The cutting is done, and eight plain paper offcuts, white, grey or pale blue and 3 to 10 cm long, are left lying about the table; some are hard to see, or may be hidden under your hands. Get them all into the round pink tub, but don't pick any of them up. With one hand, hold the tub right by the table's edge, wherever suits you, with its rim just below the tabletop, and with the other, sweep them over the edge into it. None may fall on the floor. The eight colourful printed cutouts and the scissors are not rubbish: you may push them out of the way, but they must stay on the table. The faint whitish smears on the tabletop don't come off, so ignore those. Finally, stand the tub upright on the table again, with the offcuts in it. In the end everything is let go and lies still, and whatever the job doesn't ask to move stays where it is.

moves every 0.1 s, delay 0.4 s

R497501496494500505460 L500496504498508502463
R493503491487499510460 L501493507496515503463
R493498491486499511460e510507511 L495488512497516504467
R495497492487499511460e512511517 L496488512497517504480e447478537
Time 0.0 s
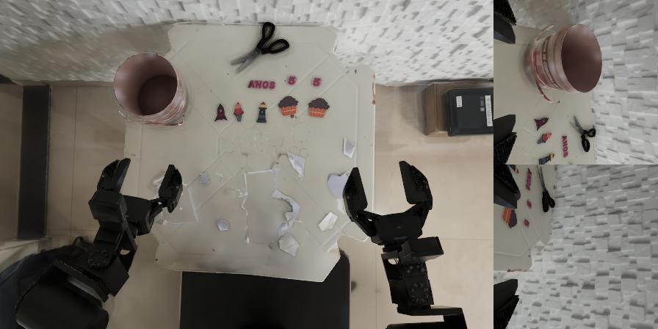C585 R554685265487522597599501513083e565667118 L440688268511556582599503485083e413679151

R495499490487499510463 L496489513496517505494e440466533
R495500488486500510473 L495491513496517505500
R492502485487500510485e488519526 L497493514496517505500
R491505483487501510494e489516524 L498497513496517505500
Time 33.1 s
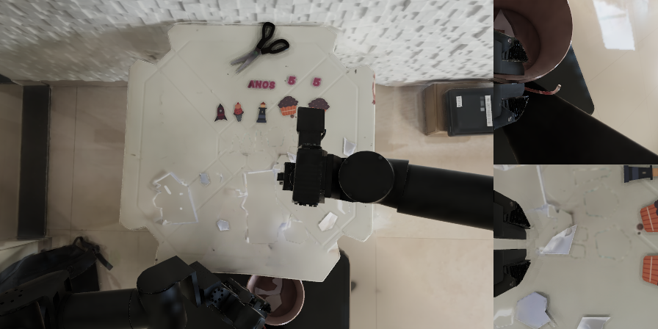C585 R517715254500600500599500490012e594620230 L496735168547572449444480420010e387664185

R501501515
R503503530
R504504536
R504504533e491508504
R503503529e492510503
R503504524
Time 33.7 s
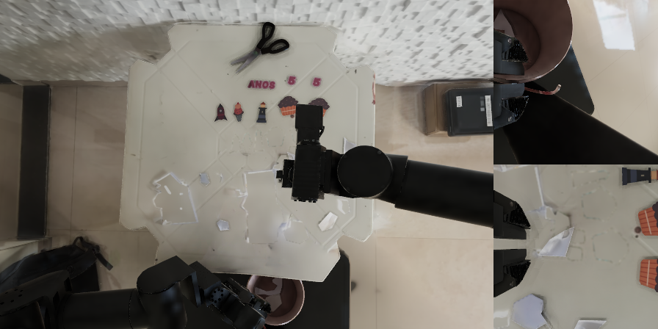C585 R518716260500600500600500491012e591621232 L496735168547572449444480420010e387664185

R503503520
R502503515
R501506508
R501508502
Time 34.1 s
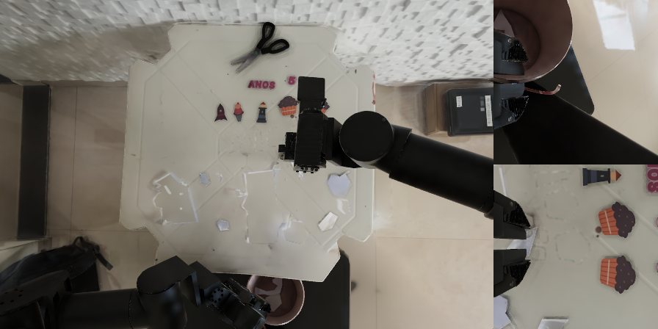C585 R519717270500600500600500491012e588622233 L496735168547572449444480420010e387664185

R501510499e501512497
R501510499e501512497
R500508498
R500506500
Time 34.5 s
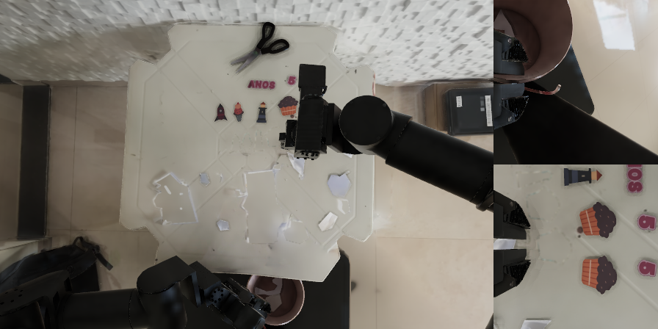C585 R519719275500600501600500490012e586624234 L496735168547572449444480420010e387664185

R500505499
R501505499
R501504499
R501503499
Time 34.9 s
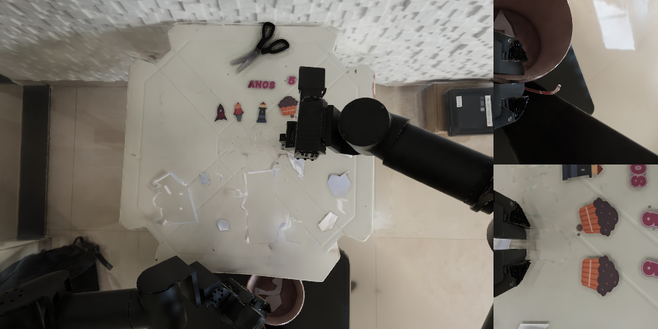C585 R519721274500600500600500490012e585626234 L496735168547572449444480420010e387664185

R501503499
R501502499
hold
hold
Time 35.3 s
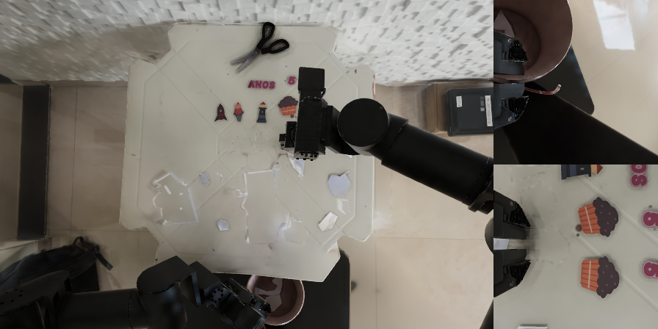C585 R519722274500600500600500490012e585627234 L496735168547572449444480420010e387664185

hold
R500500498
R500500497
R500500494
R501500491
R500500489
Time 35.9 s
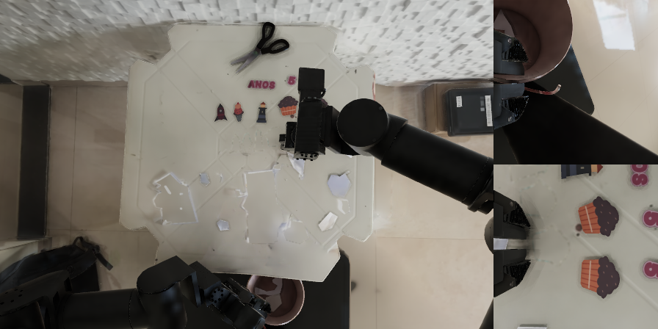C585 R519723274500600500600500490012e585627234 L496735168547572449444480420010e387664185

R500500487
R500500485500501500500
R500500483500503500500
R499500482500503501500
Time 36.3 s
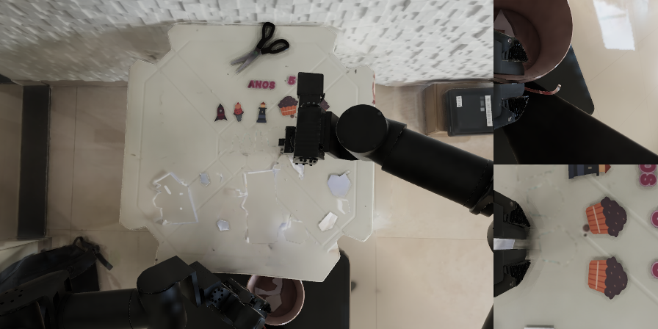C585 R519723271500600500600500490012e587627233 L496735168547572449444480420010e387664185

R499500482500503501500
R499500482
R498500482500502500500
R498500482
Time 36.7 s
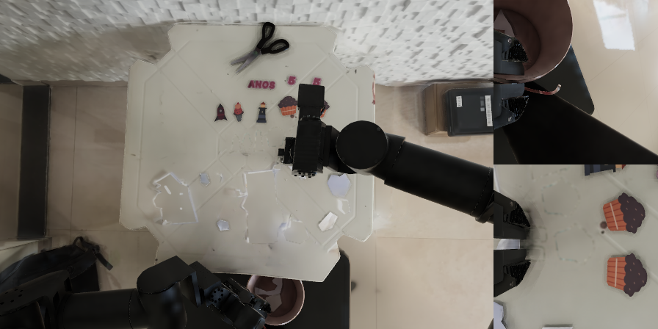C585 R518723264500600501599500486012e590628231 L496735168547572449444480420010e387664185

R498500482500502500500
R498500482
R498500482499502500500
R498500482
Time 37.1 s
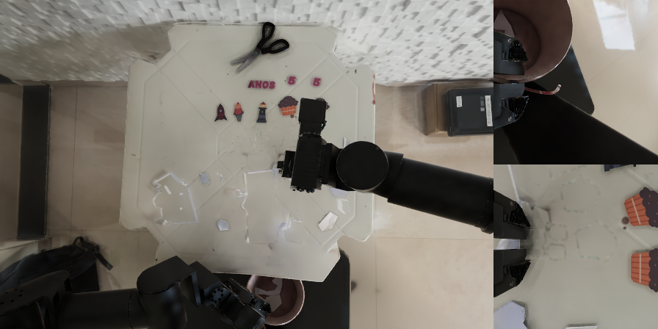C585 R517723257500600501599500484012e593629229 L496735168547572449444480420010e387664185

R498500483500502500500
R498500483
R498500482
R498500482500501500500
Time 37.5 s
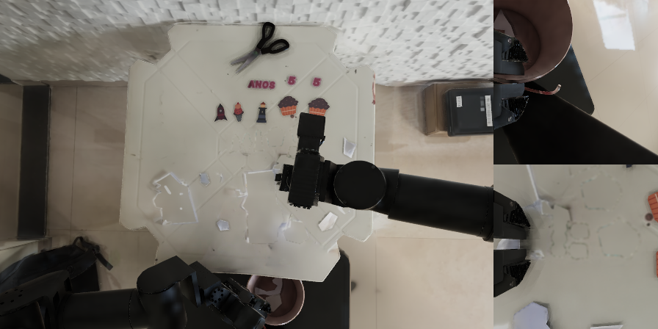C585 R516723251500600500598500481012e594631228 L496735168547572449444480420010e387664185

R498500482500502500500e501496501
R498500482e500494502
R498500482
R497500482499501500500
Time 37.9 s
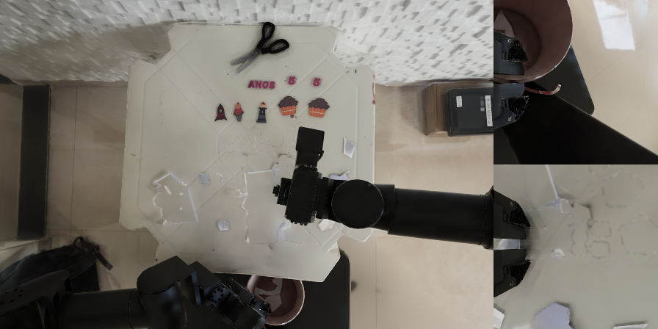C585 R515723244500600501598500480012e595632227 L496735168547572449444480420010e387664185

R496500481
R496500482
R496500481e496497504
R496500482e495495505
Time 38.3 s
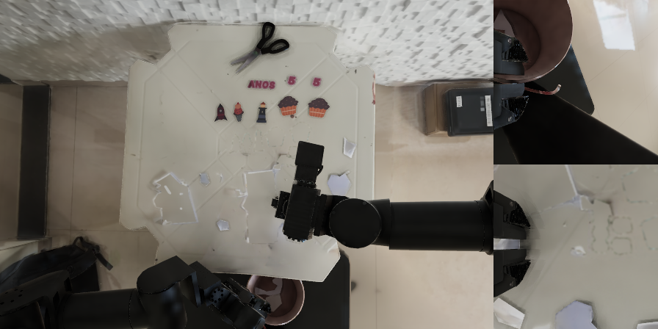C585 R514723238500600501597500477012e595631227 L496735168547572449444480420010e387664185

R497500482500500500500
R496500482
R496500481
R496500481e492498506
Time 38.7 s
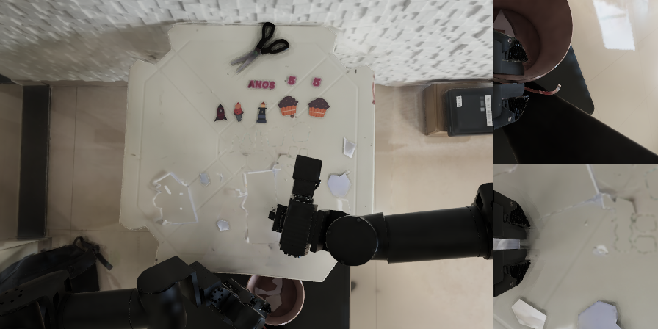C585 R512723231500600501597500477012e594632227 L496735168547572449444480420010e387664185

R496500482e490497507
R497500483
R497500483
R497500481
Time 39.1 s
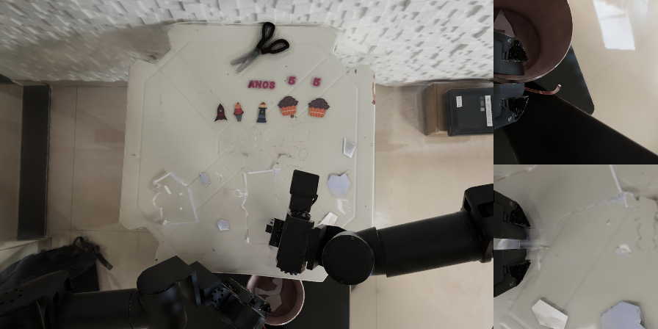C585 R510723223500600501597501476012e592633228 L496735168547572449444480420010e387664185

R496500481e487499507
R496500482e485497509
R497500483
R497500483
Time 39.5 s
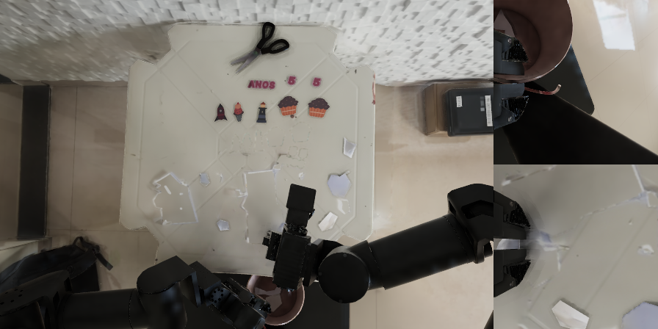C585 R509723217500600501597501476012e588633231 L496735168547572449444480420010e387664185

R497500481499499500500
R497500482499497500500e483498508
R496501482500497500500e480496510
R500500500500500500500
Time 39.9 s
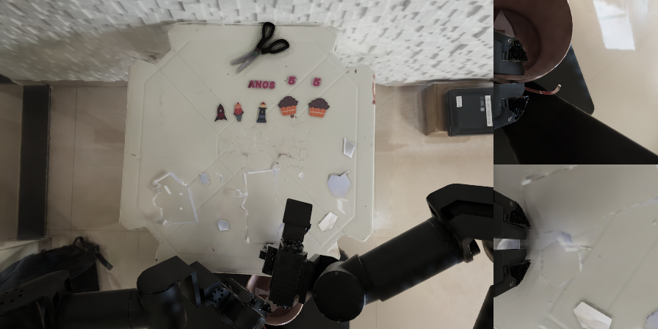C585 R507723211500600501597501476012e583634233 L496735168547572449444480420010e387664185

R500500500500500500500
R500500506
hold
hold
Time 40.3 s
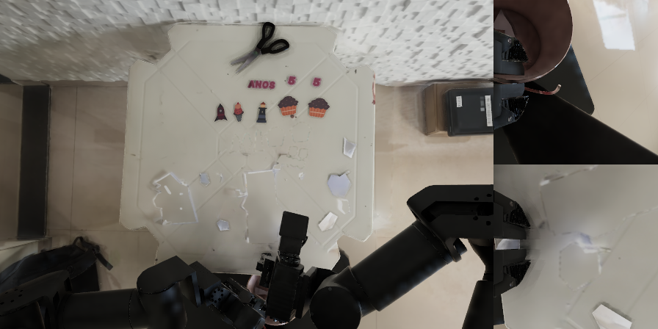C585 R506723205499600499598501479012e579634234 L496735168547572449444480420010e387664185

Re503504498
R503497503
R505495508499501499500e506487502
R503495508e502487503
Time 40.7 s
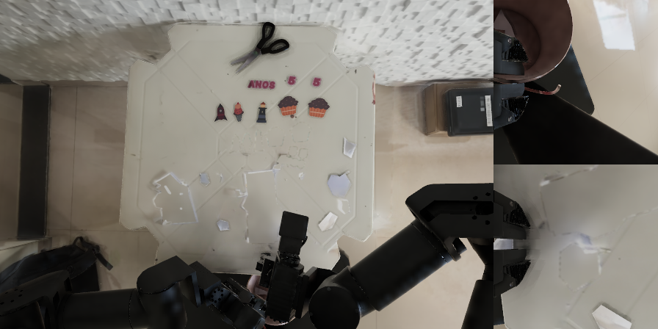C585 R506723207499600501597501477012e579633235 L496735168547572449444480420010e387664185

R499496507
R499499502
R499499502
R499499502
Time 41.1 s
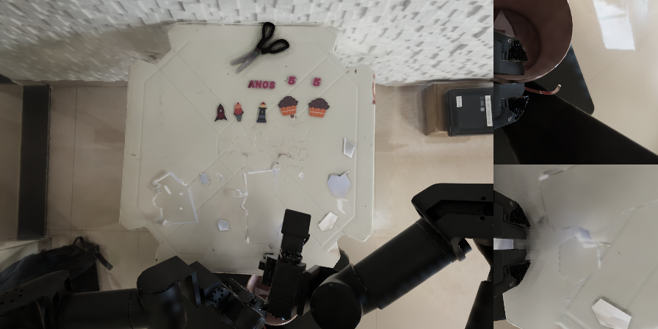C585 R507722208501600500597499477012e580632235 L496735168547572449444480420010e387664185

R499499502
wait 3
R500502501
R500504501
R499504499
R499503496
R498502493499498500500e492497504
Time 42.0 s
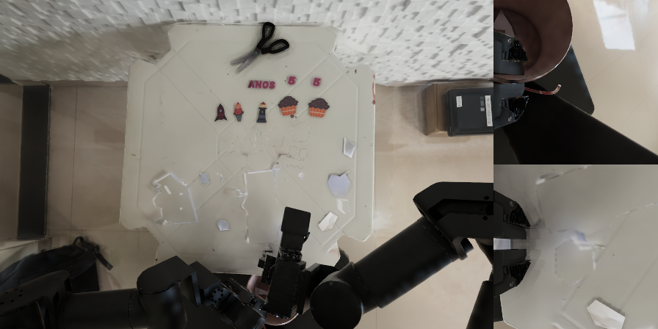C585 R507721209500600500597500477012e580631235 L496735168547572449444480420010e387664185

R498501490e490496505
R499500490500498500500
R499500487500498500500
R497500485
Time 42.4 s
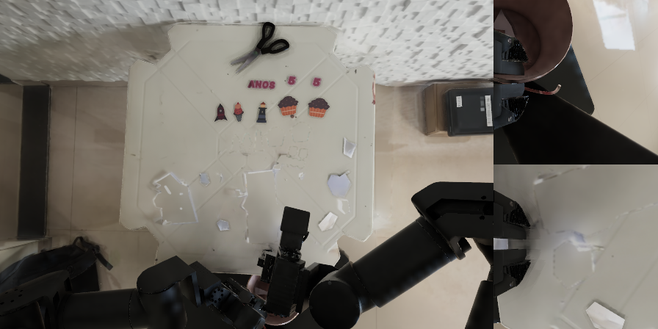C585 R506723208500600500597500477012e579632235 L496735168547572449444480420010e387664185

R497501482
R498501481
R499501481
R498501479493499501500
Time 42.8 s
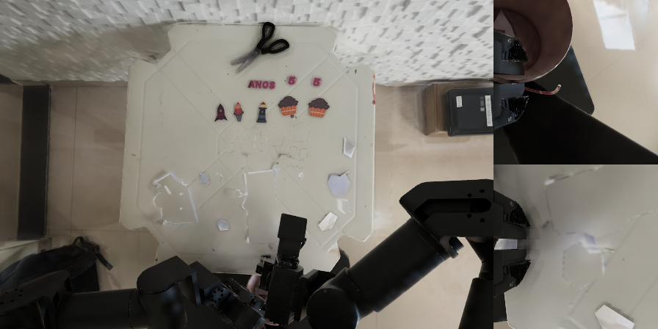C585 R505722203500600501598500479012e574632237 L496735168547572449444480420010e387664185

R497501476487499502500
R497493489492500502500
R497487499
R506487513
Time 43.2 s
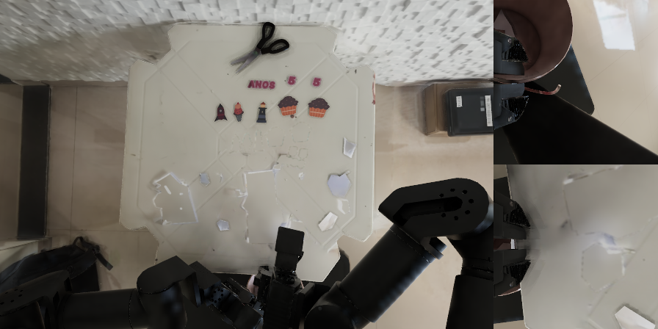C585 R504722197499600497598500480012e572634237 L496735168547572449444480420010e387664185

R514489525
R515491530501502500500
R515494531502509500500
R517497531502514499500
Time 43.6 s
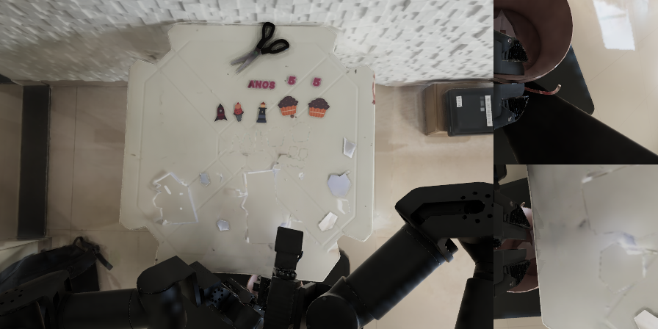C585 R506718197498599489598500481012e581633234 L496735168547572449444480420010e387664185

R511499520501510499500
R510499520501510499500
R515499526501513499500e522503485
R512499524502511500500e519504486
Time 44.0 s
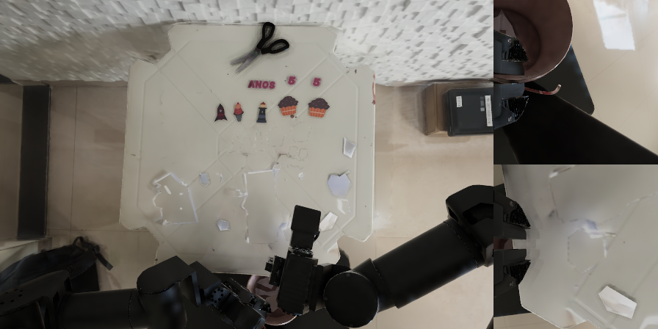C585 R512716207498600491596499470012e590628231 L496735168547572449444480420010e387664185

R512500521501511500500
R515499526501513499500
R513500523502511499500
R512499523502511499500
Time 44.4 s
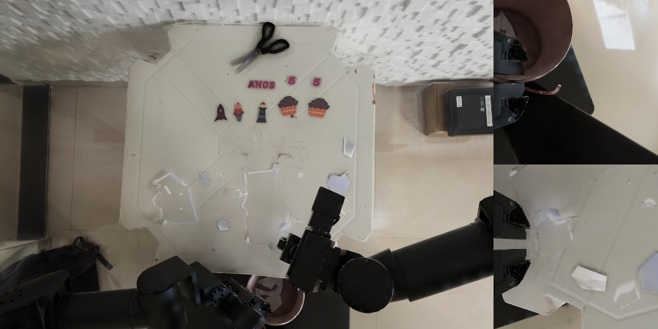C585 R517716217498600493590499456012e598627226 L496735168547572449444480420010e387664185

R516499527501514499500e513505487
R513499524501511500500e511507488
R512501521501511500500
R513500522501511499500
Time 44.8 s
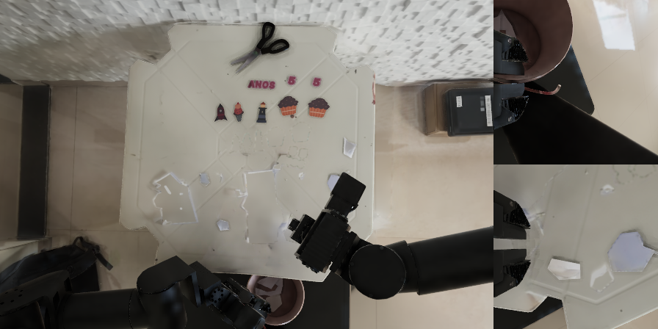C585 R523716225498600495582499443012e603627222 L496735168547572449444480420010e387664185

R513500522501511499500
R507500512501506500500
R505500509501505500500e503507495
R506500510500505499500e502508495
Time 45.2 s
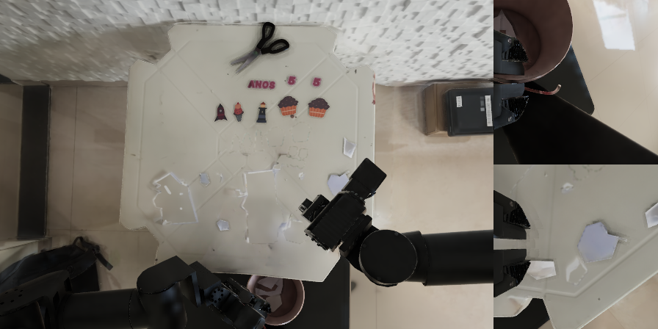C585 R529715237499600498570499428012e606628218 L496735168547572449444480420010e387664185

R506501510500506499500
R505501509501505500500
R504501506500504500500
R505500506500503500500
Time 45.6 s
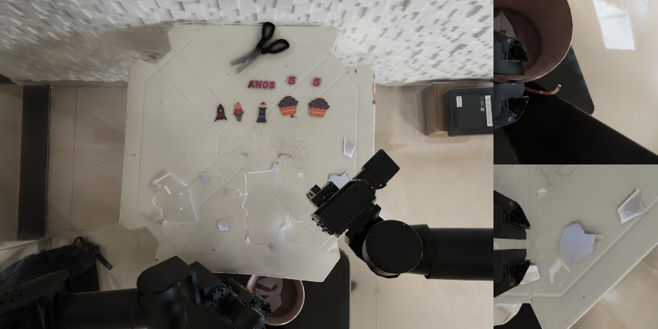C585 R532715242500600499564499423012e607628217 L496735168547572449444480420010e387664185

R504500506500503500500
R504501506500503500500
R503501505500503500500
R502501502
